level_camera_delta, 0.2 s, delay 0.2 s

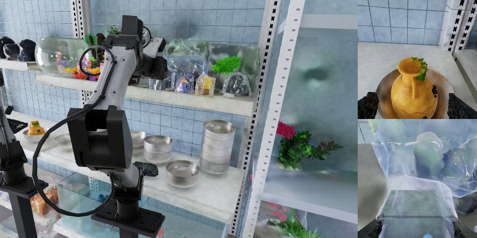R -57 89 757, 42 32 85, 89 1 -45, 46. L -758 401 1010, 42 20 89, 91 -3 -42, 64. Camera 507, 2 31 95, 100 -5 0

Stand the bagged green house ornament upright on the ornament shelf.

R500500500500500500515 L500500500500500500501
